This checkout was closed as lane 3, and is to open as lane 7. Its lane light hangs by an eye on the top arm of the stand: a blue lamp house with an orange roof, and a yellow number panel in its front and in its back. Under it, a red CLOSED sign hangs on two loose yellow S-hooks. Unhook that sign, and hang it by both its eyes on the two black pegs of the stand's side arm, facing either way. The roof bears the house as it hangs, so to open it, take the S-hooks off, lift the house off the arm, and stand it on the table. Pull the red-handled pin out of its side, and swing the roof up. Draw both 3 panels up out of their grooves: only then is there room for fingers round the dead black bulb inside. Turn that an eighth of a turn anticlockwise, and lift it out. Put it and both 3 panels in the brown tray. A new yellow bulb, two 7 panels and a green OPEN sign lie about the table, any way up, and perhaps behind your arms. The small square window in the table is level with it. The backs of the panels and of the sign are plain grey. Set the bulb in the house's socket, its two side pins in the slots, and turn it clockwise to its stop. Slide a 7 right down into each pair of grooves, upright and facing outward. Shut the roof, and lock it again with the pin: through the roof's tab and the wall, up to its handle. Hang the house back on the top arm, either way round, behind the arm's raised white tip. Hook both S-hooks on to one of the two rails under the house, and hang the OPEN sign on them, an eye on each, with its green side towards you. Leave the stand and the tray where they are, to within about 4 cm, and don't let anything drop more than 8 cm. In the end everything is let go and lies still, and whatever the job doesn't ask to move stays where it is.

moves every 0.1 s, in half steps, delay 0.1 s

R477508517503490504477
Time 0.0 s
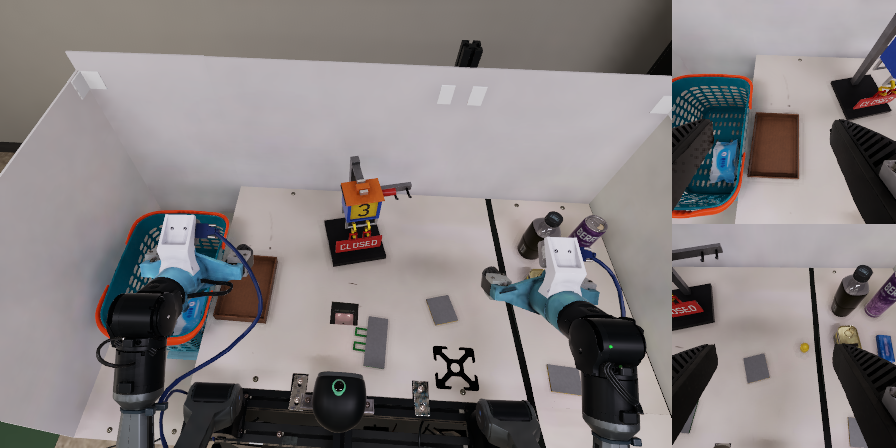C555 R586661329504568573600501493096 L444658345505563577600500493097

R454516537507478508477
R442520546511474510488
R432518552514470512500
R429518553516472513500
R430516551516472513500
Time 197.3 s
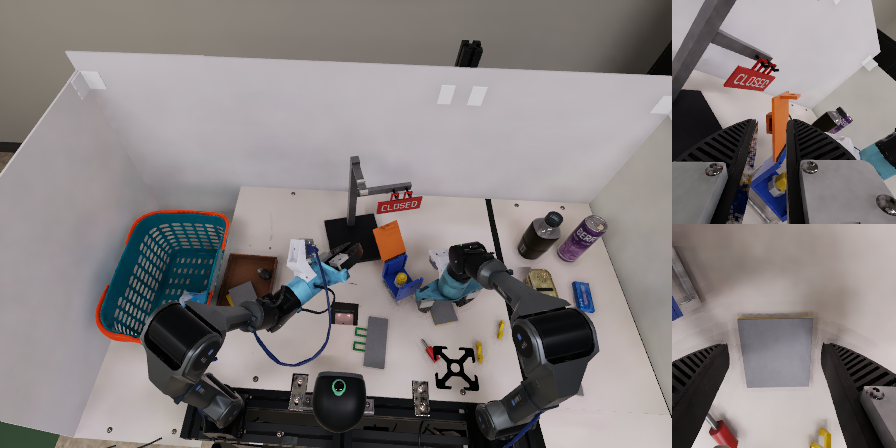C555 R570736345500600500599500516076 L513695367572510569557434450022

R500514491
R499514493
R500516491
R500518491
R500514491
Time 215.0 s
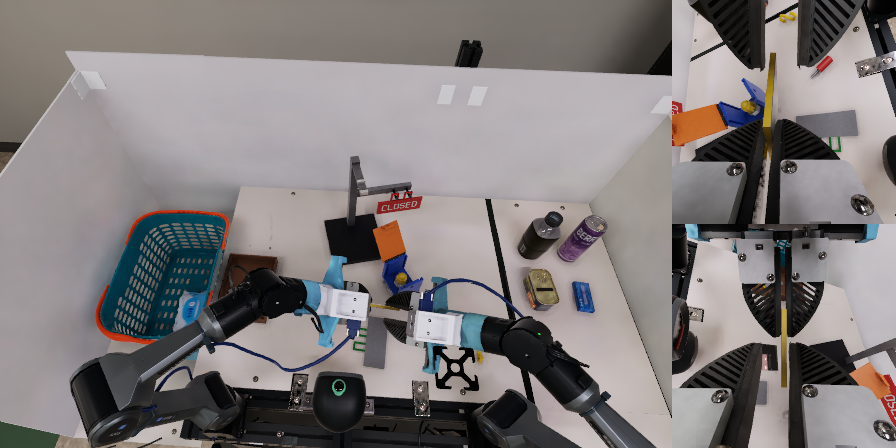C555 R525679320428556541517457589021 L516686325569569523483546413005

R486510522
R487510520
R491508518
R491508518
R489510517
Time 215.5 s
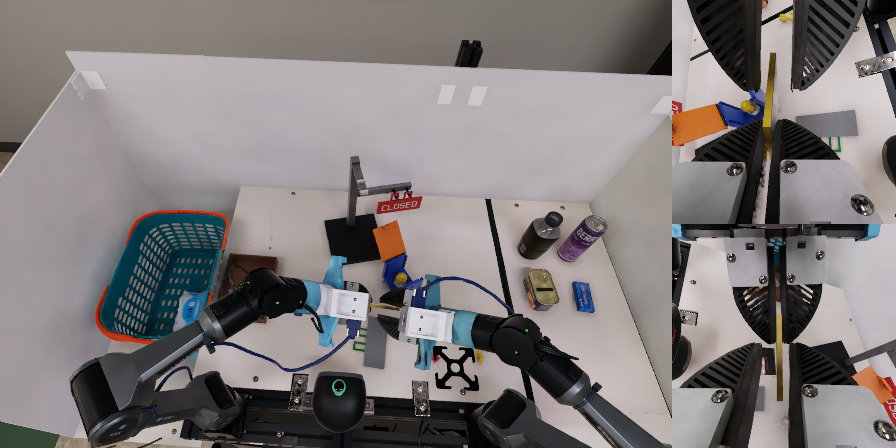C555 R523680322428555542518457588021 L516686325569569523483546413005

R488510519
R492506516
R498504512
R499502511503502499478
R500502509503502499478
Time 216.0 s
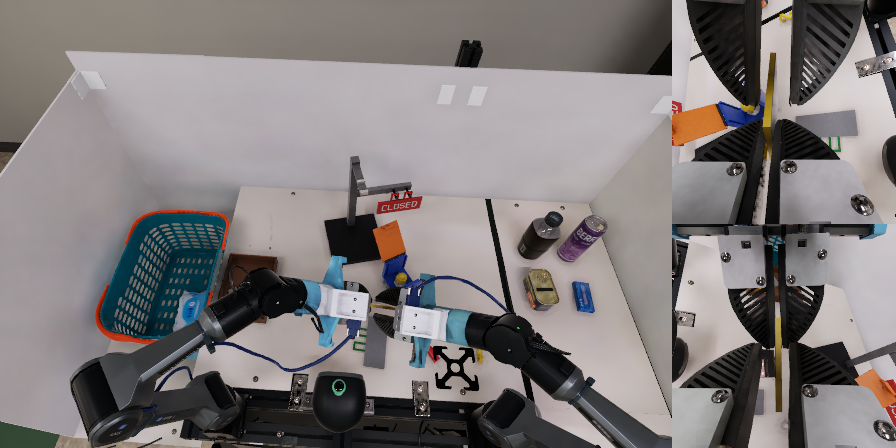C555 R521681324428555542518457588015 L516686325569569523483546413005

R500500509503502499492
R498502508
R498500508
R499500506
R500500504
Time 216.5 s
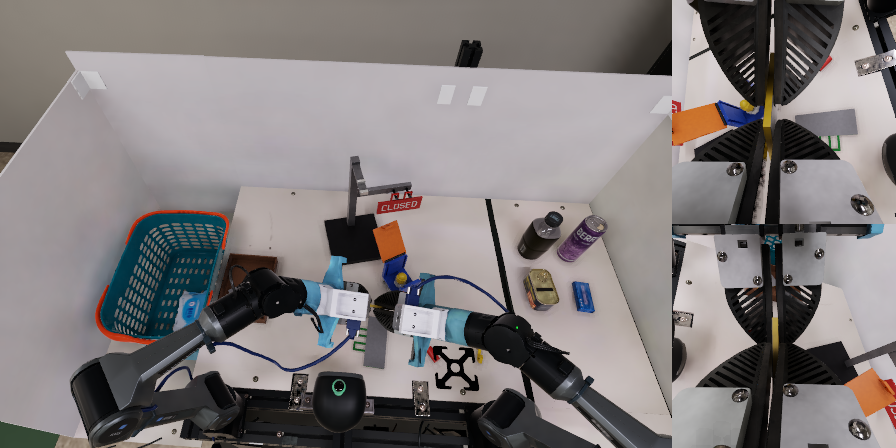C555 R521682324428555542519457588005 L516687325569569523483546413005

R500500504
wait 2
L501498498498498499517
L501498498498498499517
L501498498500500500512
R501496498
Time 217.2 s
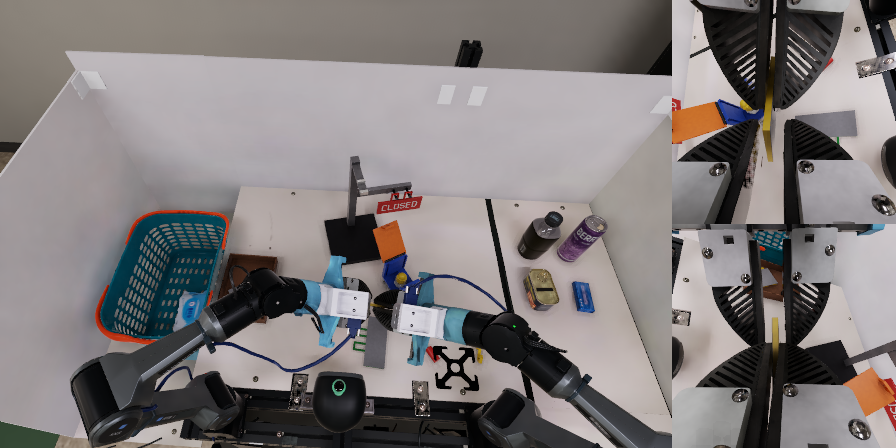C555 R521682325429555543519456588004 L516687325569569523484545412020

R502496496
R500498496
hold
hold
hold
hold
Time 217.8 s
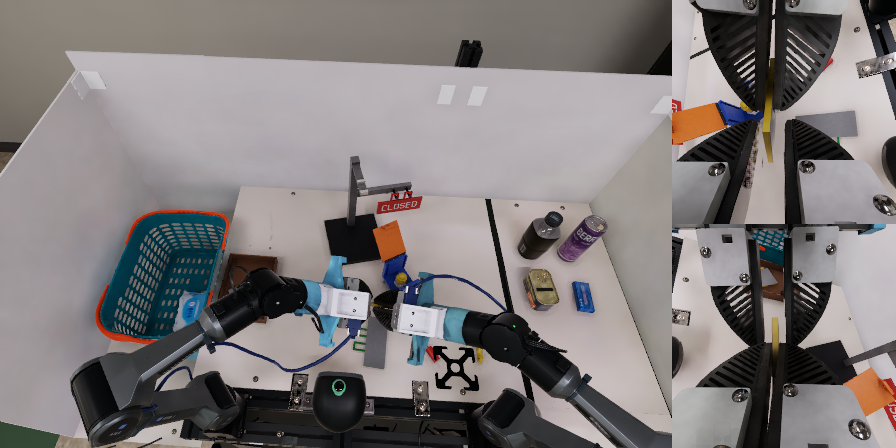C555 R521682325429556543519456588004 L516686325569569523484545412020

hold
hold
R508504520488512498496 L479482498500498500500
R514510541479524498496 L457464496500496500500
R521510559471534499496 L455476526500482500540
R530514568470540498496 L461496556501468498540
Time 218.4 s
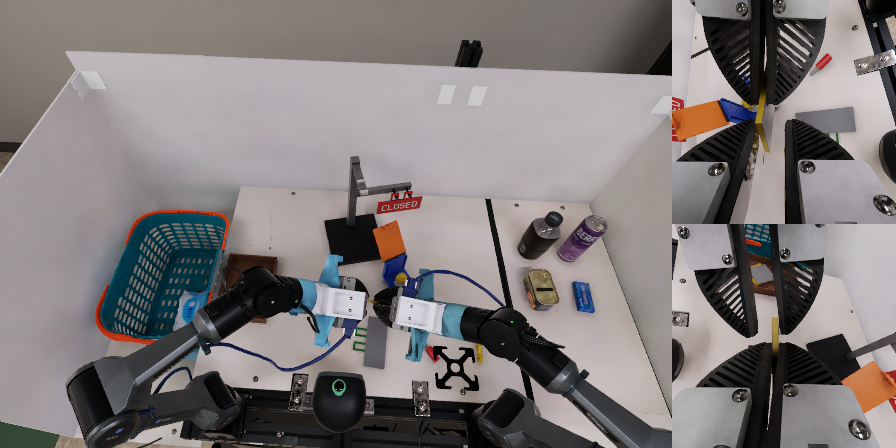C555 R522683328432559543524462589005 L513684325568569524484546412027

R524508549480530499496 L477508549499474497540
R523508542482526500496 L483516559503470495540
R525508543480526499496 L485524571503466495531
R525508543483526498496 L485526571503466495515
R529508544480530499496 L484528577505464491500
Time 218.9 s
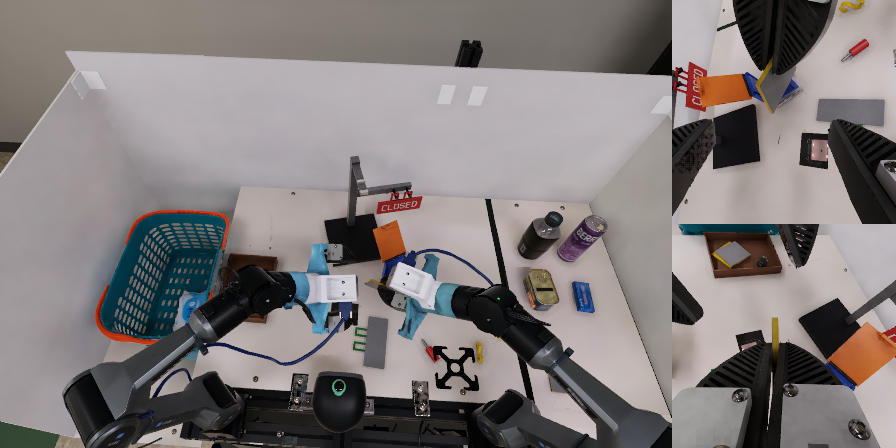C555 R526686338442567546543476587005 L509685336563568538501548412095

R532510546480532499496 L484532582506462489500
R530508543483528498496 L485528576506466489500
R536510544483530498496 L483528579507466486500
R538512547482534500496 L484530582509464482500
R535510541485530499496 L486526569508470481500
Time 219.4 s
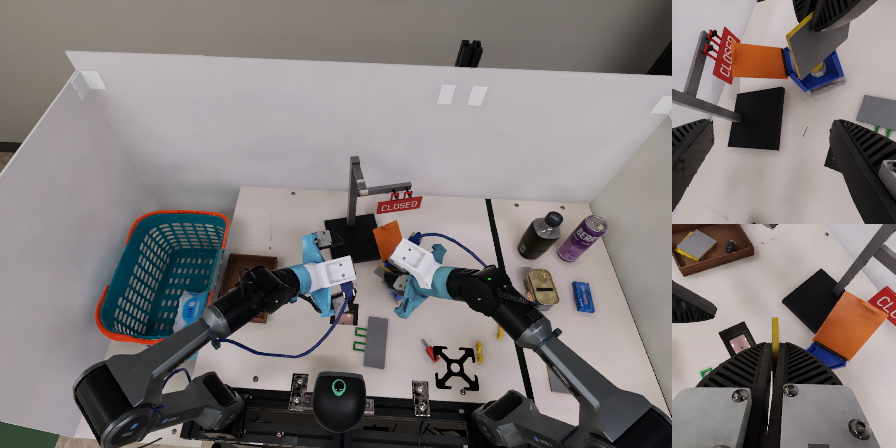C555 R531688346452574548560487579005 L507691351557562555524551417096

R540512544485534499496 L493530564508474472500
R548514550482538500496 L499534563508478463500
R557516555480544499496 L508538545504482459500
R543510538487532500496 L511528522498492465500
R544510537487532500496 L519528503493502462500
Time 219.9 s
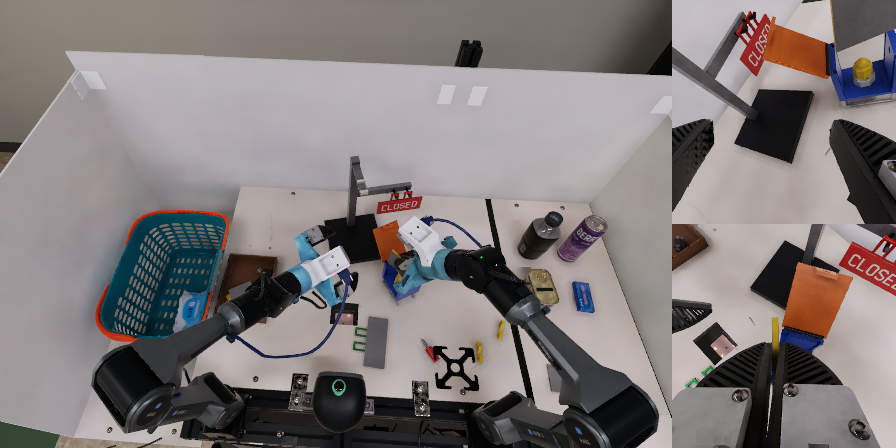C555 R539692355465580549578496563005 L507699363557549567547548426096

R549514539486534497496 L527534478485510460500
R555518545485540499496 L535542460478516457500
R544526532489530499496 L531538449473518461500
R531526519494518499496 L527530449474518468500
R517524511496508498496 L520522454477514474500
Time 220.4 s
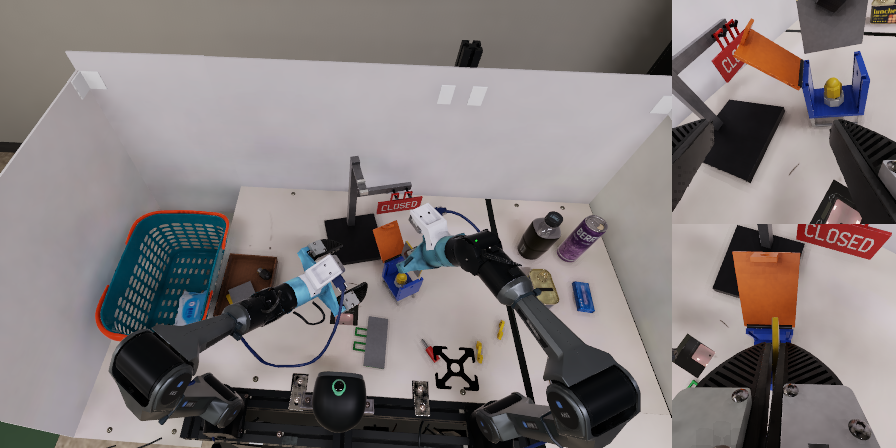C555 R547696361475585547590502544005 L512706358572540557550527418096

R511516508 L511514467484508483500
R510508507 L505512473484506487500
R510502507 L503512477486506488500
R508500506 L504514475485506490500
R508500506 L503512477487506491500
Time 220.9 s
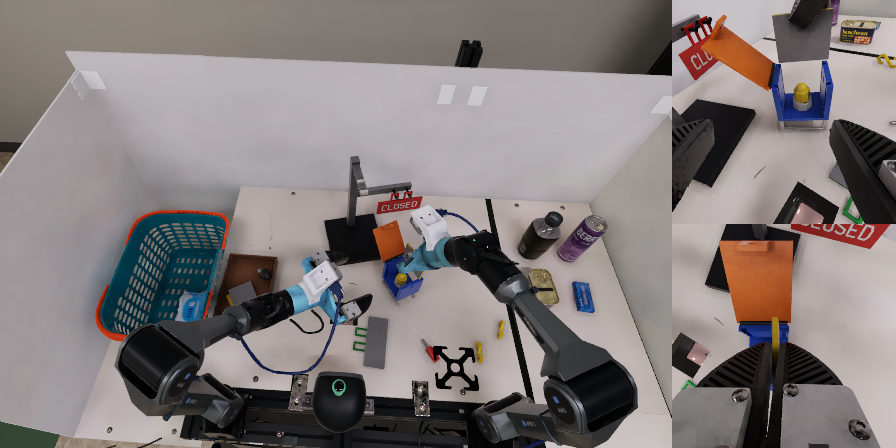C555 R548698361476586546590502543005 L515708351579537548547513413096

R506500505 L502512479489504492500
R506500505 L501510480489504492500
R504500505 L501510480489504492500
L500510482489504492500
L498508487492502494500
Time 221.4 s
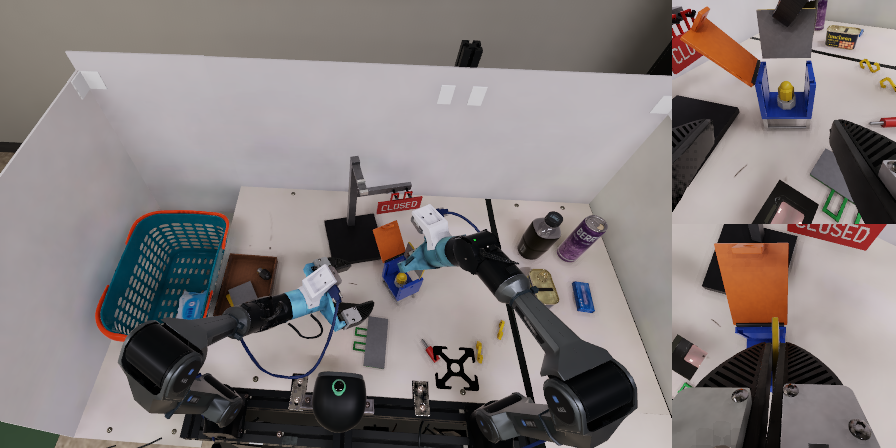C555 R548698362477585547591501542005 L516709348583536543544506410096

L497506492495500497500
L496504495
L495506497
L494504499
L495504497
L496504498
hold
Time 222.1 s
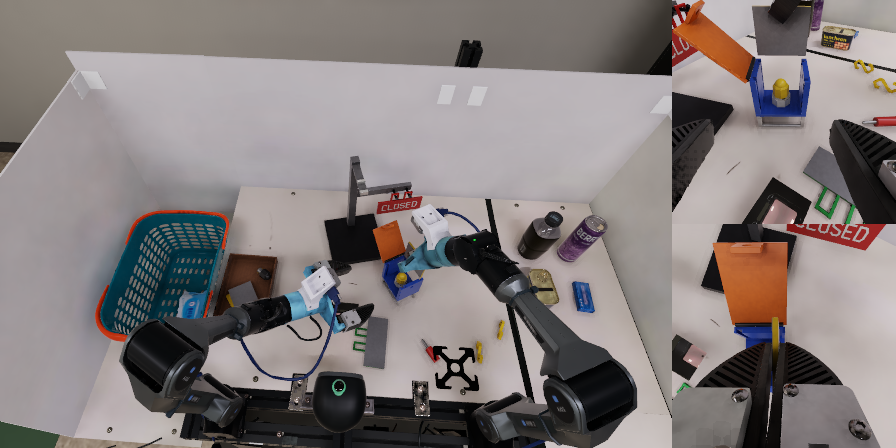C555 R548698362477585547591501542005 L516710346583536542544503410096

hold
hold
hold
R501506503
R503510504
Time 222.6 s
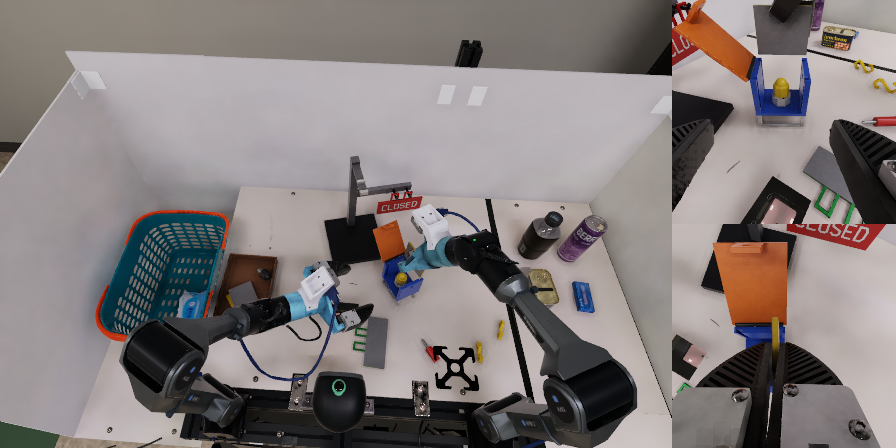C555 R548698362477585547591501542005 L516710346584536542544503410096

R503510504
R502508501
R498506499
R499504497
R499504497
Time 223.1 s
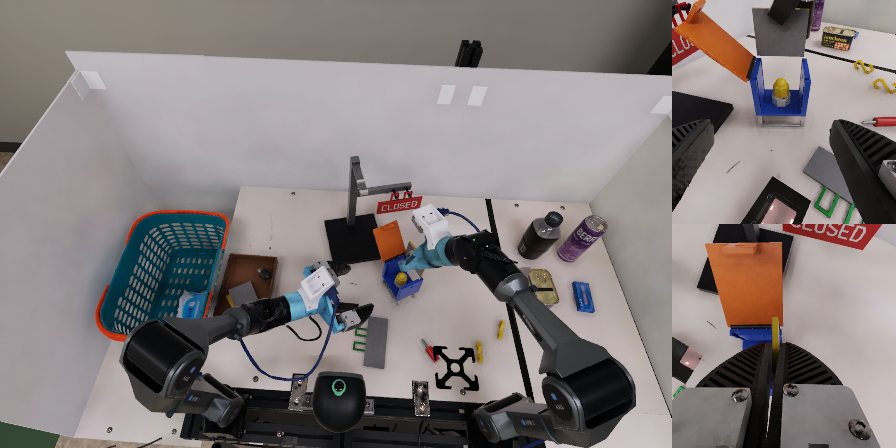C555 R549699363478585548591501541005 L516710346584536542544503410096

R497502496
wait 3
R497502496
R496502495
R495500497
R494498499
R496496500
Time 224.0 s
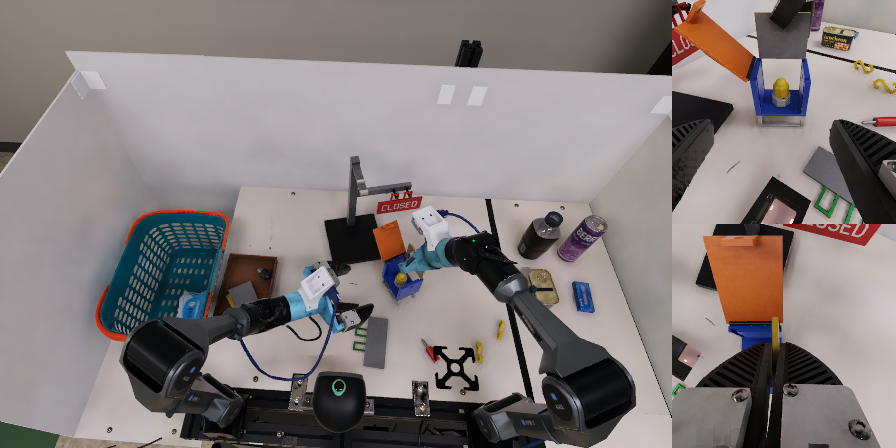C555 R549700363478586547591501542005 L516710346584536542544503410096

R497496501
R497496501
R497496501
R497496501
R497496501
R498496499
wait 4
R499498502
R499500502
R499504502
R499508502
R499514502
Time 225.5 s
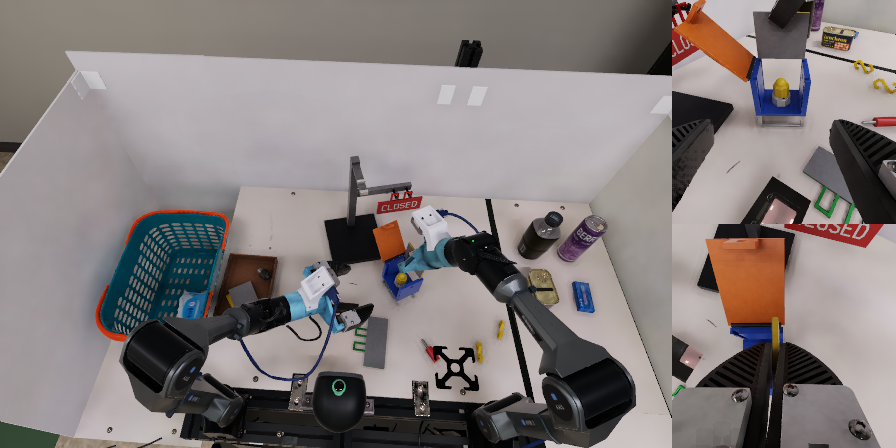C555 R549700363477585547591501541005 L516710346584536542544503410096

R500520500
R501518498
R502516496
R502514496
R502512496
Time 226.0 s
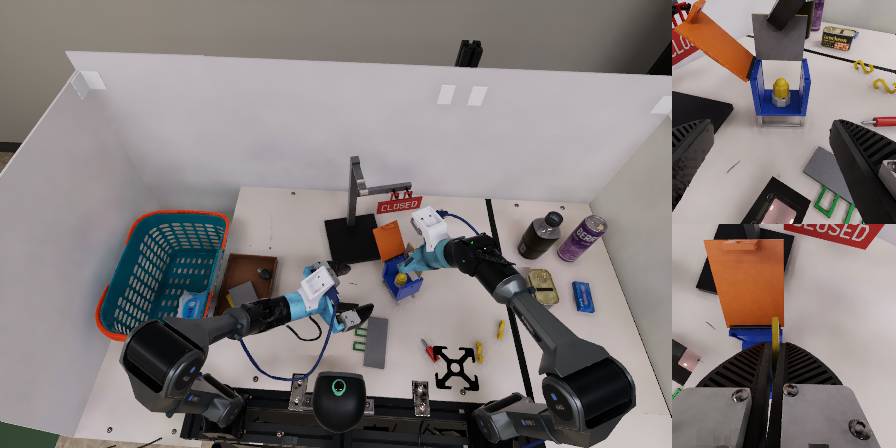C555 R549701363477584548591501541005 L516710346584536542544503410096

R502512496
R502512496
R501512498
R502510496
R502510496
R502510496
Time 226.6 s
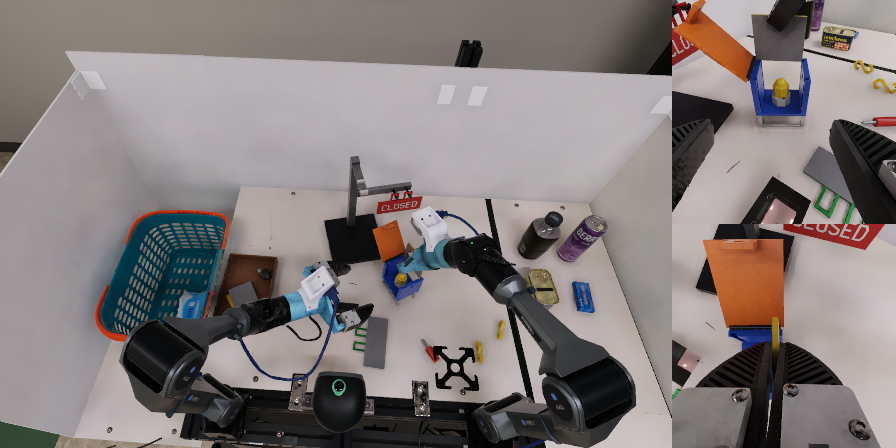C555 R549701364477584549591501541005 L516710346584536542544503410096

R500508496
R500508496
R502508496
R502508496
R502508496
R500506496
R500506496
R501506498
R501506498
R501506498
R500506496
R502506496
R501504498
R501504498
R499504497
R501504498
R501504498
R501504498
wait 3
R501492498
R501484498
R502476496
R501468498
R500470500
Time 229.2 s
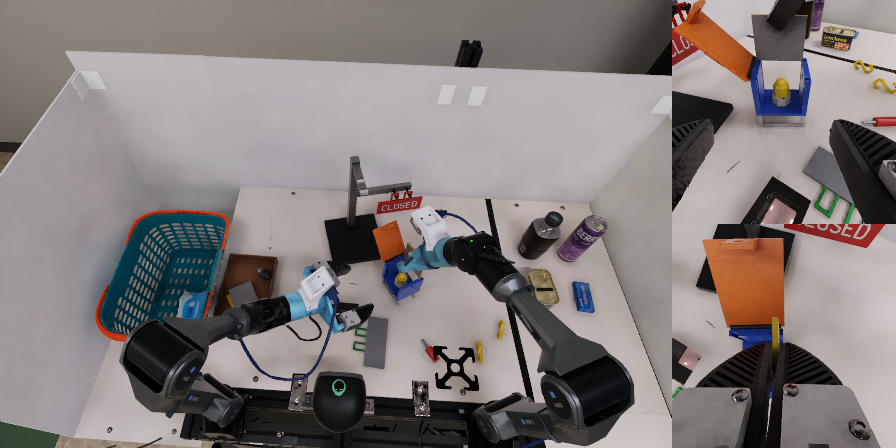C555 R549701363478586546591501541005 L516710346584536542544503410096

R499468506508502502496
R495454518516502504496
R493452521518502505496
R493452521520502506496
R493450521520500506496
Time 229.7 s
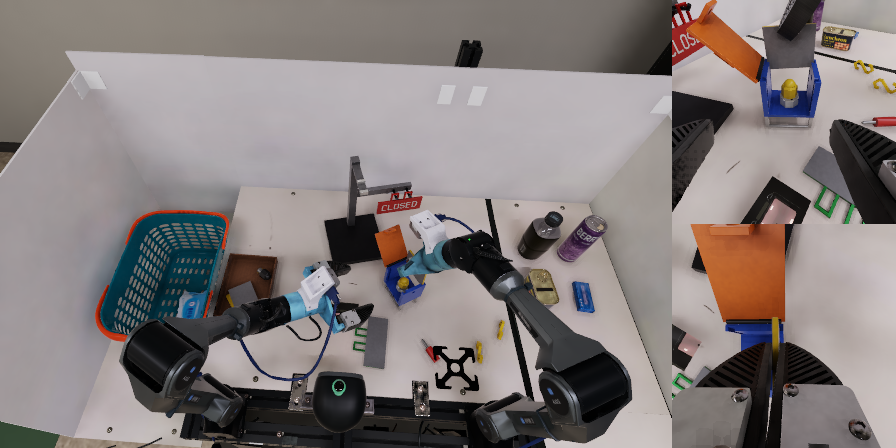C555 R549704360480589541591502541005 L516710346584536542544503410096

R493454521518500505496
R494462520516500504496
R496474516512500504496
R498486508505500503496
R501496503
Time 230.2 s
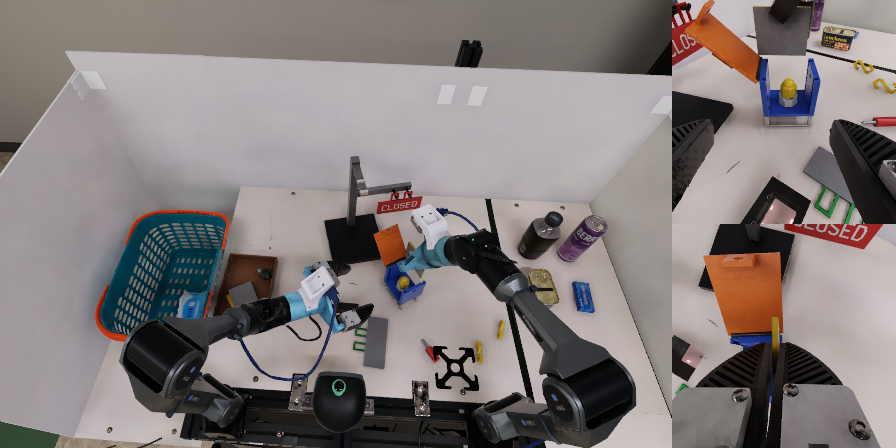C555 R549698363478585547591501541005 L516710346584536542544503410096

hold
hold
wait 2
R501506494
R506508489498496499496
R506508489
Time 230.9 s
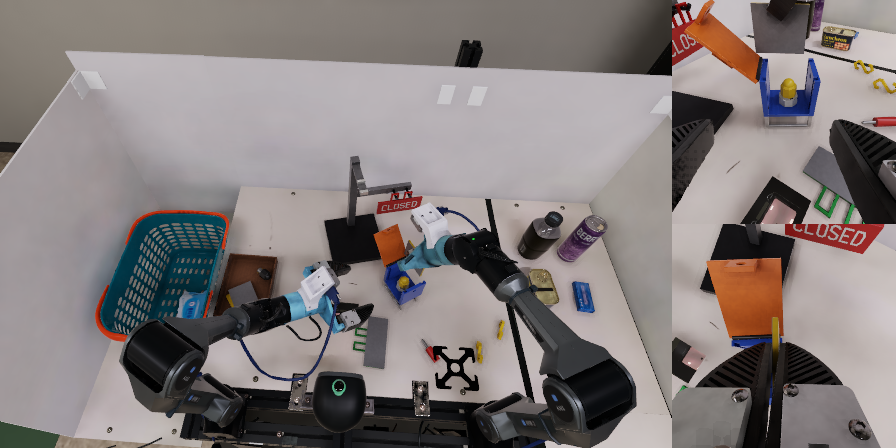C555 R548698363477585548591501542005 L516710346584536542544502410096

R507512486496496498496
R510514485496496500496
R509514487
R507512490
R505510494
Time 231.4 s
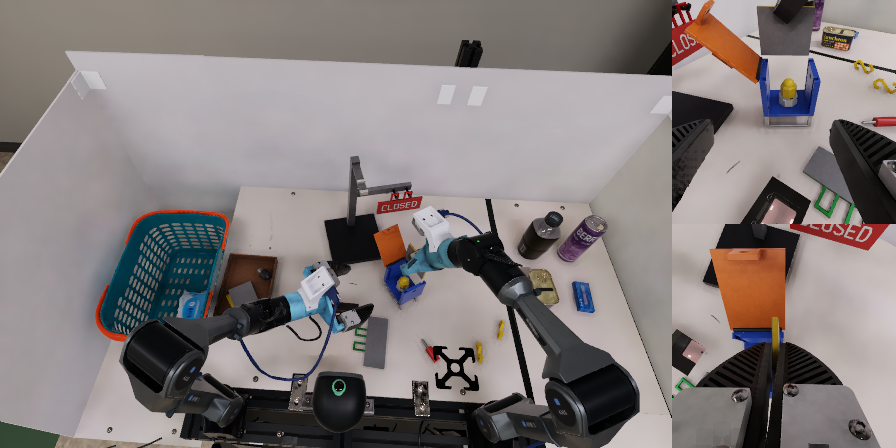C555 R549699361476585547589501545005 L516710346584536542544502410096

R505508494
R505508496
R505508496
R505506496
R502504496
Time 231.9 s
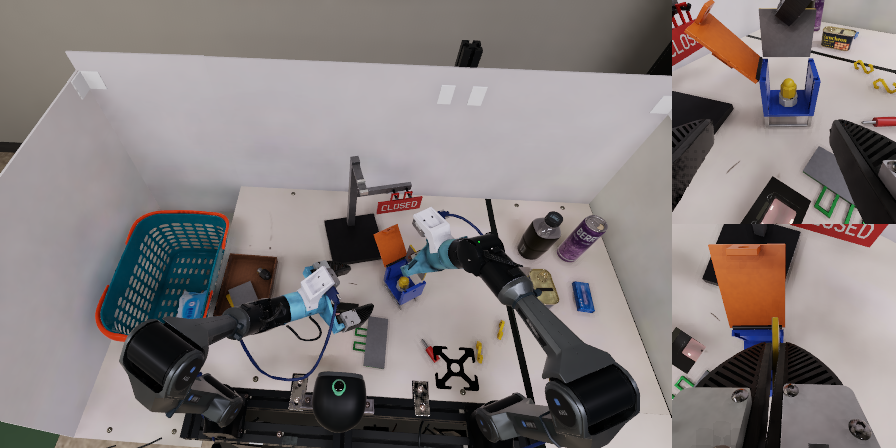C555 R549699361476585546589501545005 L516710346584536542544502410096

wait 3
R501504498
R501506498
R501510498
R502512501
R500514504
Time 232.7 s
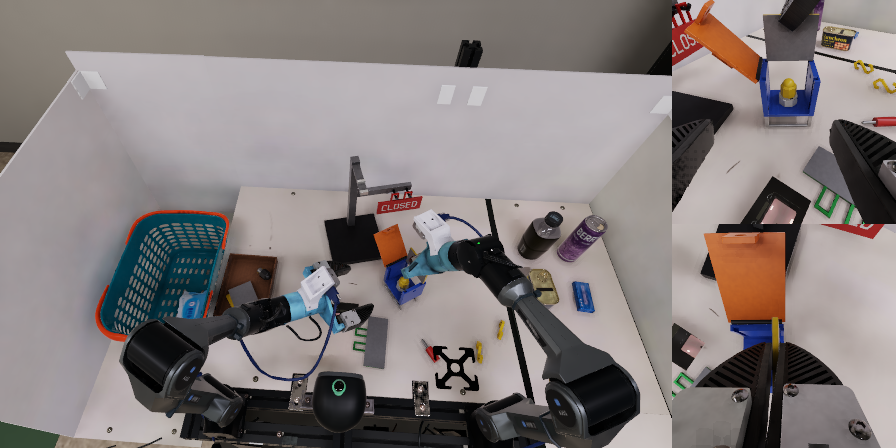C555 R550701360476586545589502545005 L516710346584536542544503410096

R499516506
R500516504
R501512503
R499510502
R498506504
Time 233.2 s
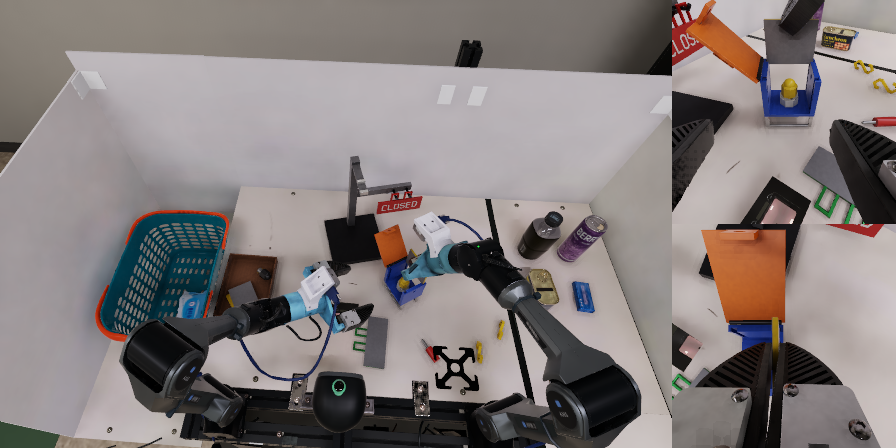C555 R550702360476586546589501545005 L516710346584536542544502410096

R498506504
R498506504
R498506504
R498504504
hold
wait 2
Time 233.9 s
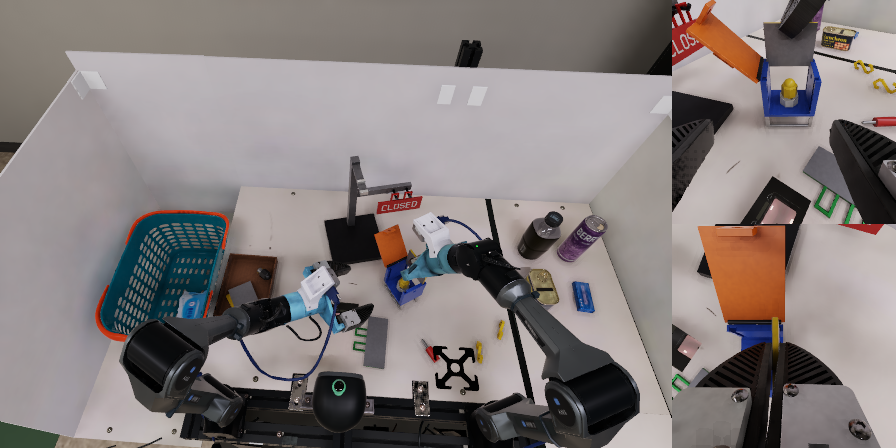C555 R550703360476586545590501545005 L516710346584536542544502410096

hold
R499514502
R499532502
R499542502
R499542502500502500496
R499530502
R499524502
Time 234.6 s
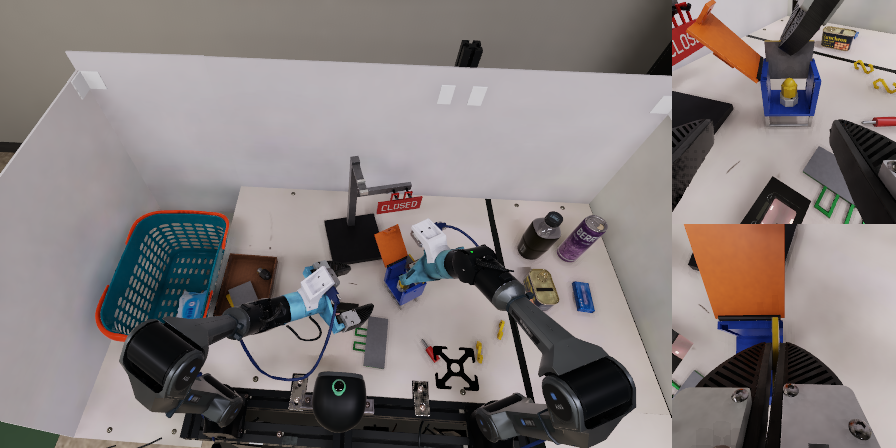C555 R550710360476586545590501544005 L516710346584536542544502410096

R500522500
R500520500
R498520499
R498518499
R498518499
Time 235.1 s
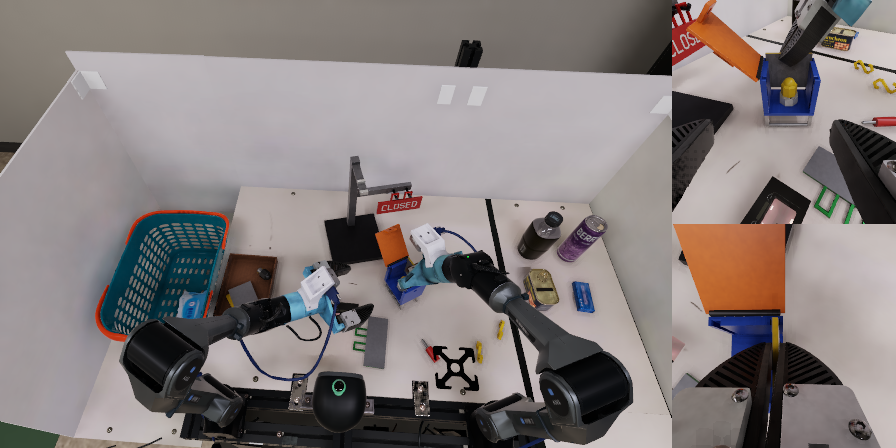C555 R550714361477586546590501543005 L516710346584536542544503410096

R497516501
R498510499
R498504499
hold
hold
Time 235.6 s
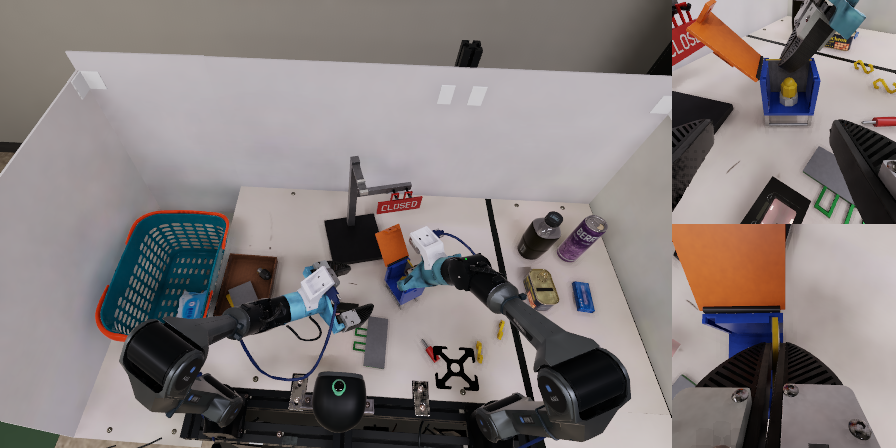C555 R550716361477586546590501543005 L516710346584536542544502410096

R498502499501500498514 L490496528501488503460
R498500499501500498511 L481492558503476506460
R500500500500500500507 L477490569504472509460
R505480494 L469484581502466510460
R507458488 L463482582499462511471
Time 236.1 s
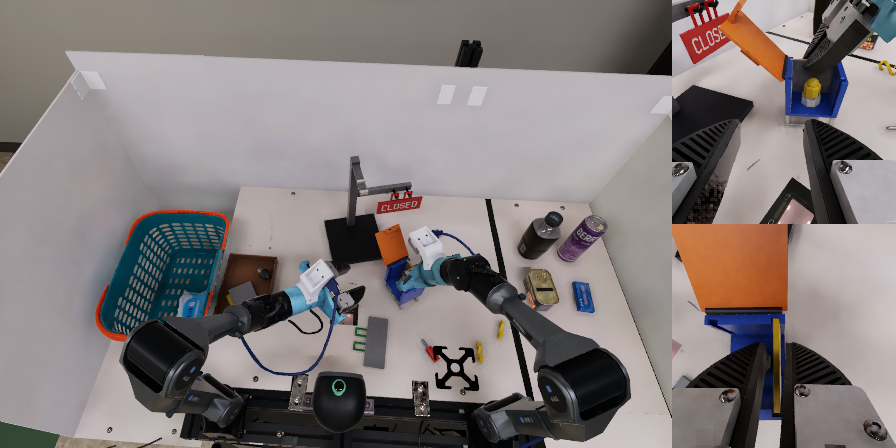C555 R550716361477586546590501543015 L513710354577538551553505415043

R507452488 L466482568500468509487
R511448479495510502540 L462480564495466509500
R519452469489522503540 L458476562491462509500
R526456459484534505540 L456476554482460509500
R532458456482542504532 L456480540474462507500
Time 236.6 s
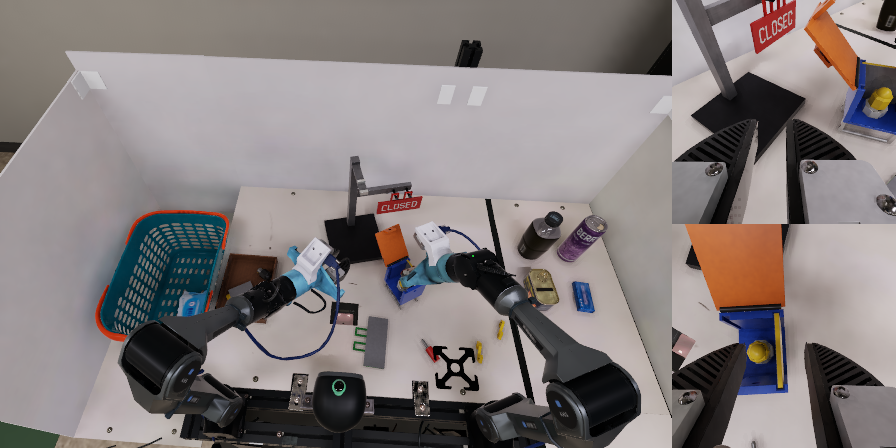C555 R551708357478587545593504537054 L505708369559547566572506431022

R536462453482544504520 L470482514465468502500
R539462455483546502508 L481484492460474499500
R550468461486548501500 L501480469455484495500
R557474469487548500500 L515478449453494491500
R567484476489548499500 L537472429453506486500
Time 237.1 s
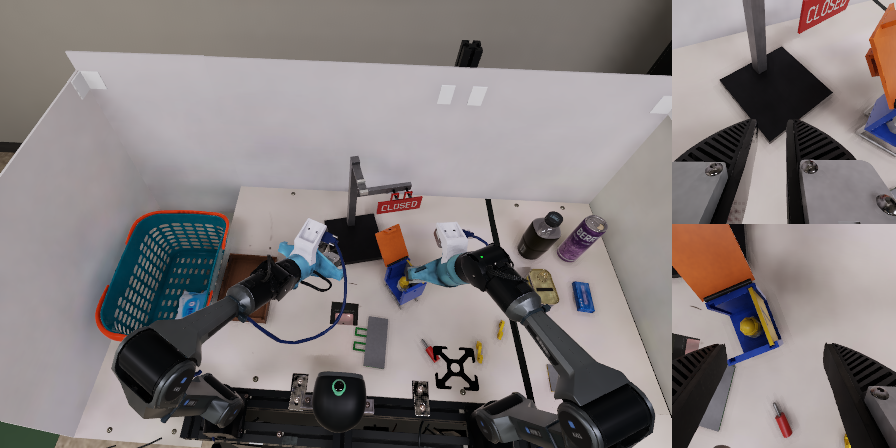C555 R558702349489591540599509506080 L500707371543565563586493449022

R573490482490548497500 L546466420457510484500
R559492486493536496500 L538470436470512489500
R562498490494534499500 L540464437473514486500
R569502493494534499500 L543458432476518485500
R569504493494534499500 L543454432476518485500
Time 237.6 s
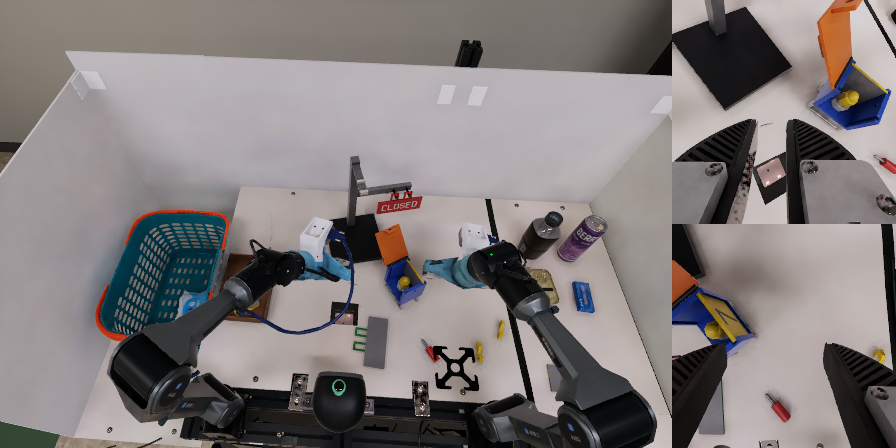C555 R569701347500593536597508478080 L507702359551575542582472450022

R572512488491534500500 L544448428479520484500
R577520486489534499500 L544444426480522483500
R578526485488532498500 L543442423480524483500
R581532479487534500500 L532456444487518486500
R583532476486538501500 L519470465495512493500
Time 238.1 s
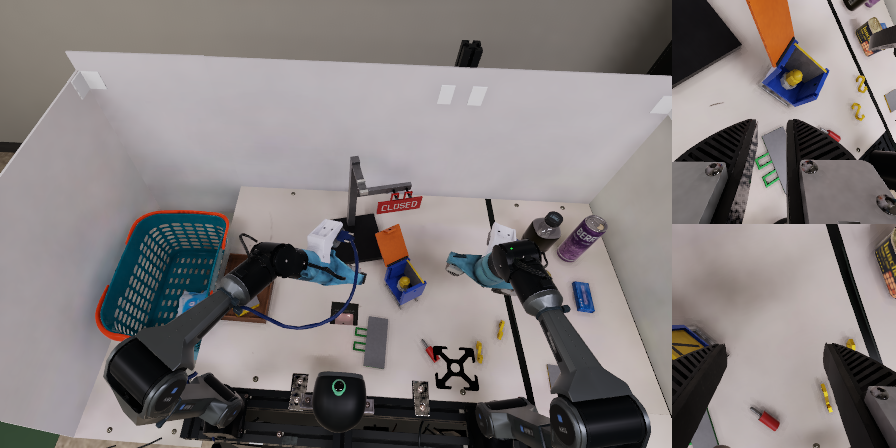C555 R583703346507595531590508457080 L514695347562574524573456447022

R571528476487534502500 L508480481500508496500
R570528474488534505500 L505482487502506496500
R573530468490536506500 L506482489502506496500
R563528470490532506500 L506482489
R562526467491532504500 L505486491
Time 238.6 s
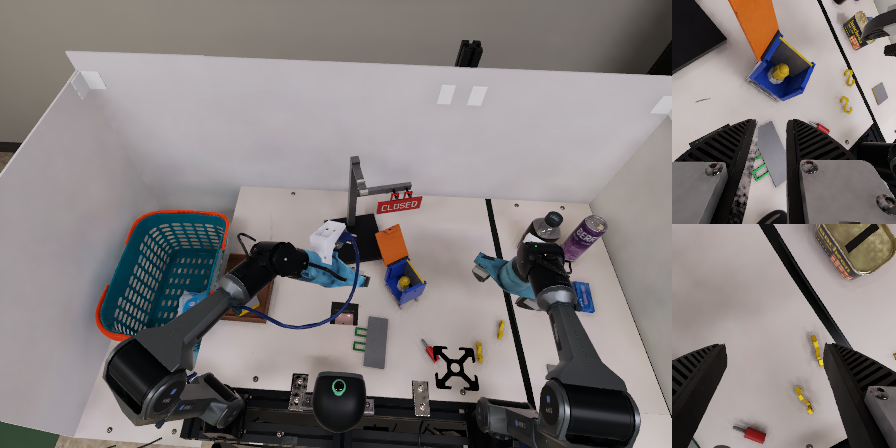C555 R598709342512597522576505435080 L516693344564574521570454445022

R564528464492534507500 L503490495
R556524466493532505500 L502496496
R555526459492532507500
R558526454492536507500
R551524459494532508500
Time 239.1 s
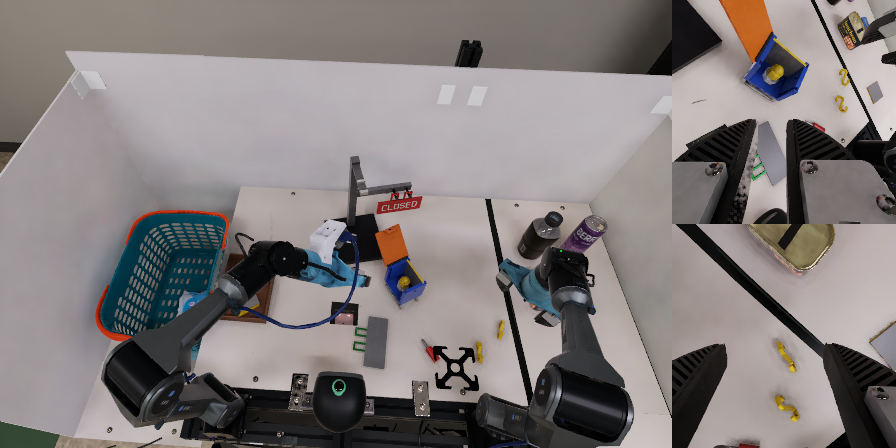C555 R610713335513598515560504420080 L516691344565573520569454444022

R549526454494532508500
R550526447494536508500
R540522453494530508500
R541524447494532508500
R542526441495536509500
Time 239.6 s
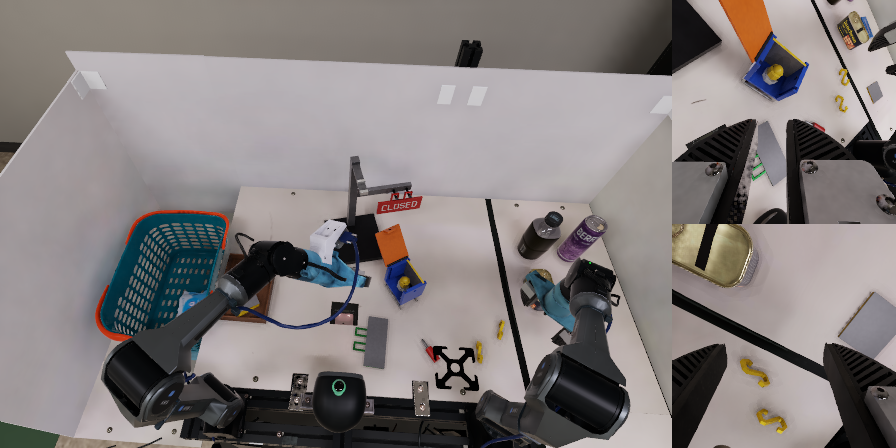C555 R620718326511599508539503408080 L516691344565573520569454444022

R534524448495530509500
R530524443495532509500
R531526437494536511500
R523522447495530509500
R520522445497530510500
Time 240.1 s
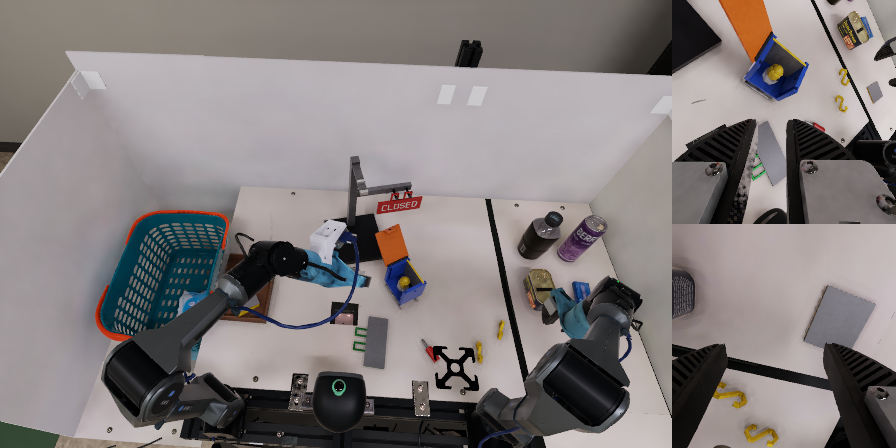C555 R628722315507600503517502401080 L516691344565573520569454444022

R517520446497530510500
R517520446497530510500
R509514462497520505500
R505512469499518506500
R502510470499518506500
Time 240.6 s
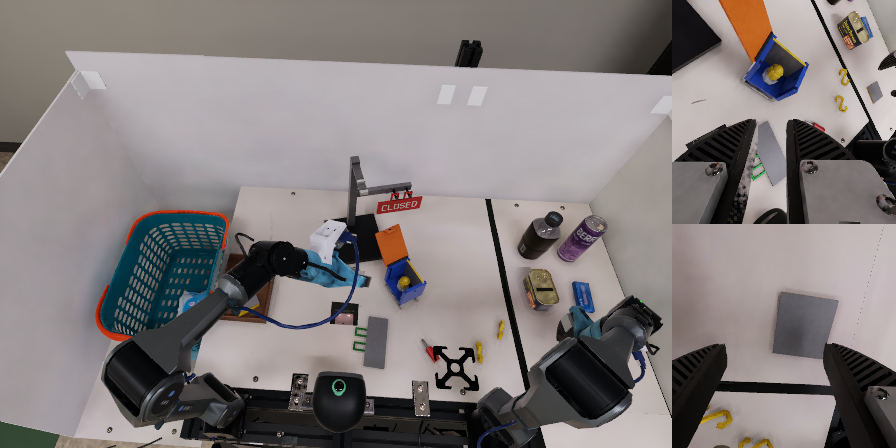C555 R632726306504600501499501400080 L516691344565573520569454444022

R502510470499518506500
R501510473499514506500
R499510477499512506500
R498510478499512506500
R498508478500512504500
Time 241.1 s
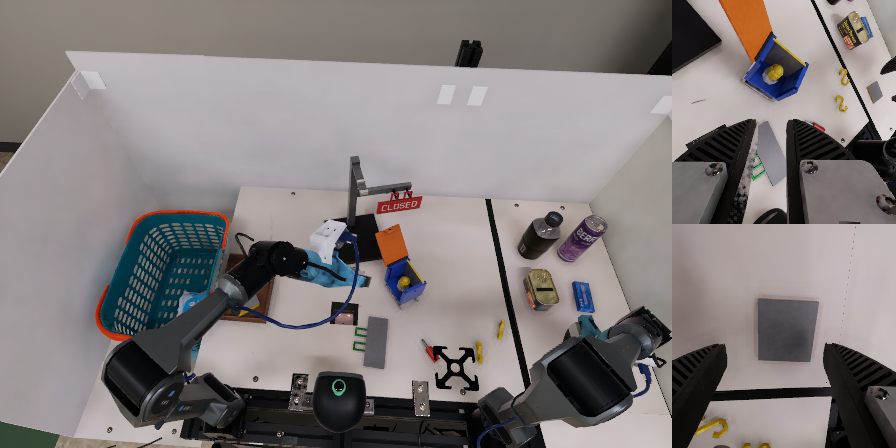C555 R633727302501600500489500401080 L516691344565573520569454444022

R500508479500512504500
R497506485498508504500
R496504491498506504500
R495504493
R495504493
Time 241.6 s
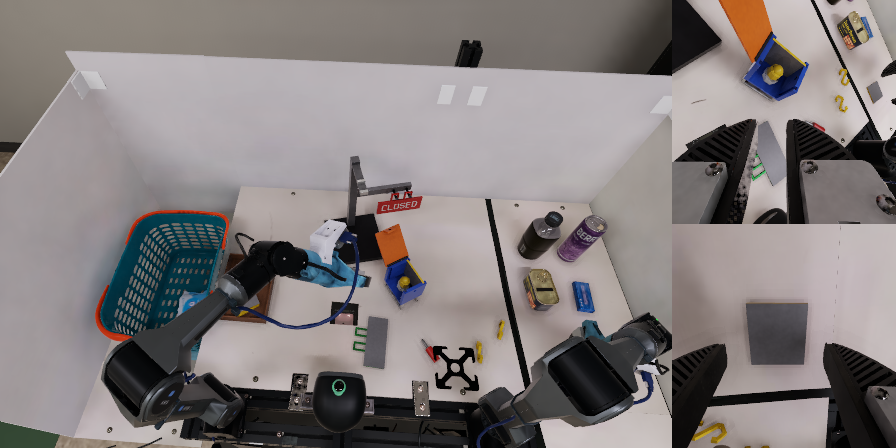C555 R633728299500600500485500401080 L516691344565573520569454444022

R496504495
R496504495
R496502495
R496502495
R497500496
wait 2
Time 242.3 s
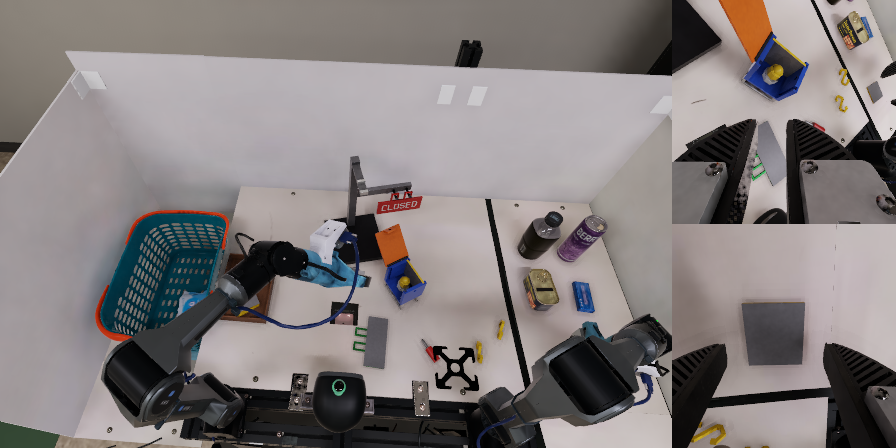C555 R633728299500600500483500401080 L516691344565573520569454444022

hold
R501518503500500500495
R503532504500500500495
R503530504
R504530505
R504526505
R503526506
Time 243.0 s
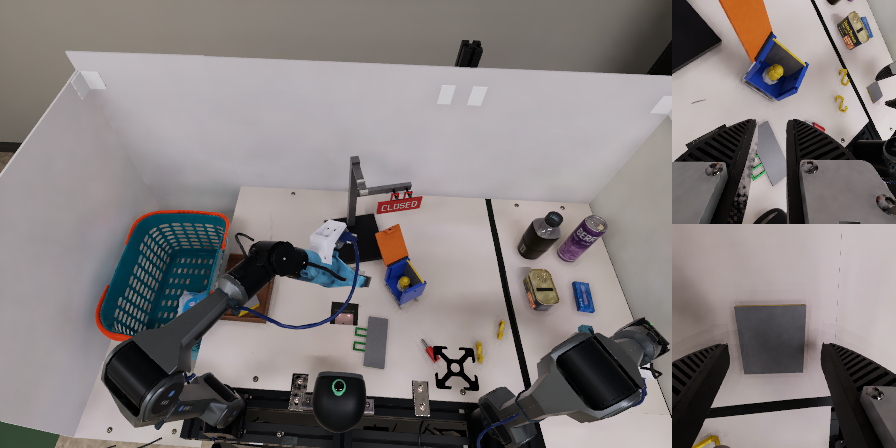C555 R632733299498600499483499401076 L516691344565573520569454444022

R503518506
R504516505
R504516505
R502516505
R502514505
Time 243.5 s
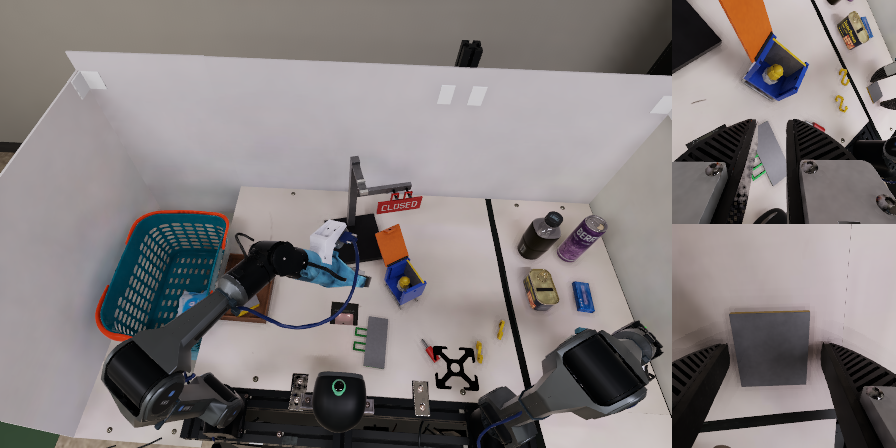C555 R633737299498600499482499402076 L516691344565573520569454444022

R503514504
R503514504
R502512505
R502512505
R502512505501498498460
R503512504501498498460
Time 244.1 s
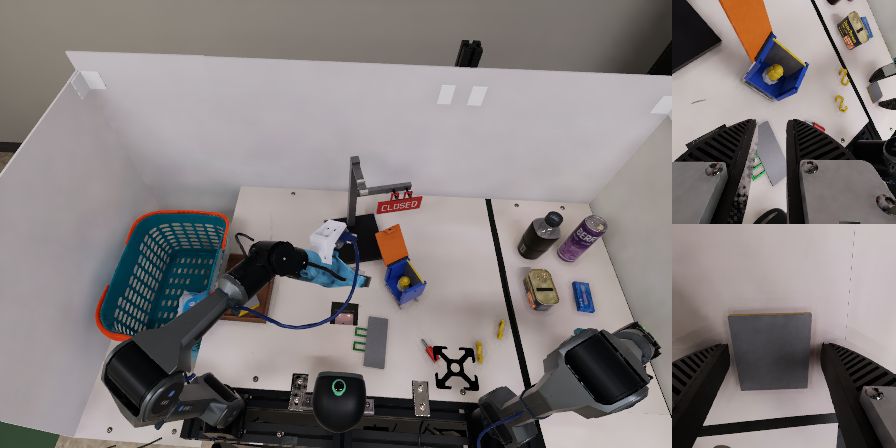C555 R633738299499600500482499402069 L516691344565573520569454444022

R499512502500498500460
R499512502500498500460
R499510502500498500460
R499510502500498500460
R499512502
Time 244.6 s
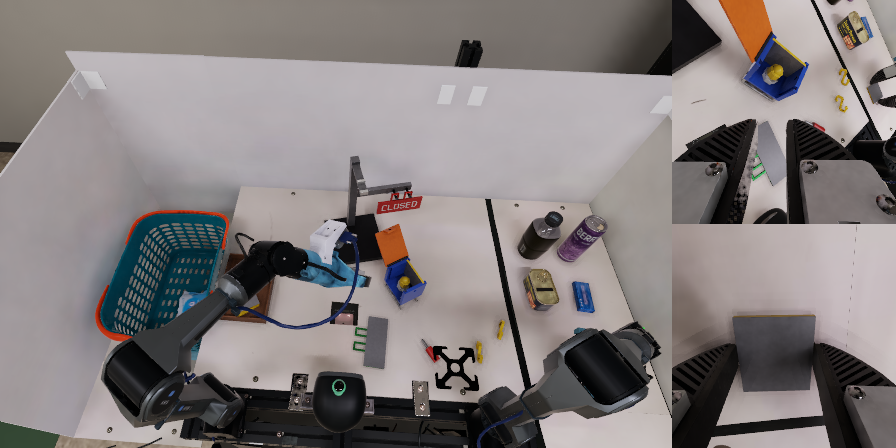C555 R633738299499600500482499402061 L516691343565573520569454444022

R499512502
R499510502
R499510502
R499512502
R499512502
R499510502
R499510502
R499512502
R499512502
R499510502
R499510502
R499512502
R495484504 L502498496
R492458507503500499490 L505496496
R473446522510506503490 L504496497
R457436538517512502490
R451442546520516501490
R442448551522516505490
R433454550523516508490
